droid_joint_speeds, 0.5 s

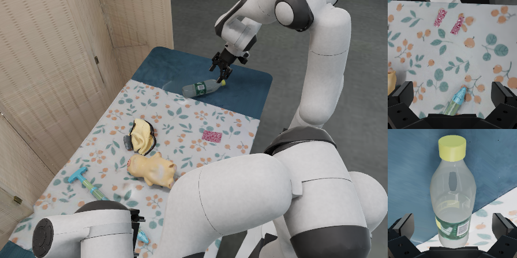R joints -12 14 -24 -138 67 140 5, 440 -497 97, 42 32 -85, -60 80 0, 85. L joints 54 6 -33 -121 -11 102 154, 439 364 240, -28 -35 -89, -14 93 -33, 85. Camera 220 535 1068, 18 -57 -80, -95 -30 0

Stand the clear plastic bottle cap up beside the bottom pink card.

[0.00, 0.18, 0.08, 0.08, 0.19, 0.03, -0.14, 0.00, 0.00, 0.00, 0.00, 0.00, 0.00, 0.00, 0.00, 0.00]
